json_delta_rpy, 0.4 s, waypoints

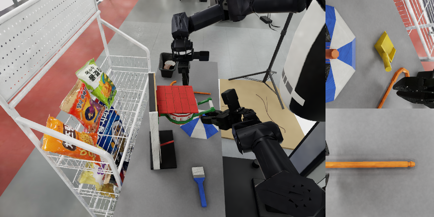R 418 -300 35, -17 1 -99, 3 100 0, 25. L 330 -61 70, 56 -59 -58, -73 -68 0, 33. Camera 433 588 763, 9 -69 -71, -99 -13 -1

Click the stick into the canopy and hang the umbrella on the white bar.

{"right": {"position": {"x": -2.5, "y": 1.2, "z": -14.0}, "rotation": {"roll": -0.1, "pitch": 0.1, "yaw": -0.3}, "grip": 0.25}, "left": {"position": {"x": 6.3, "y": -8.3, "z": -6.4}, "rotation": {"roll": -0.1, "pitch": 0.0, "yaw": 0.0}, "grip": 0.37}}
